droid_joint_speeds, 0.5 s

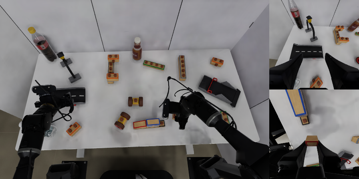R joints 28 80 -54 -4 65 -51, 221 -196 89, 5 1 -100, 98 -17 5, 31. L joints 5 57 -44 2 33 -3, 300 330 182, 73 6 -69, 8 -100 -1, 68. Camera 2 13 852, 43 -1 -90, -2 -100 0

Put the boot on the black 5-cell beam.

[0.09, 0.05, 0.03, 0.00, -0.03, -0.17, 0.81, 0.00, 0.00, 0.00, 0.00, 0.00, 0.00, 0.32]
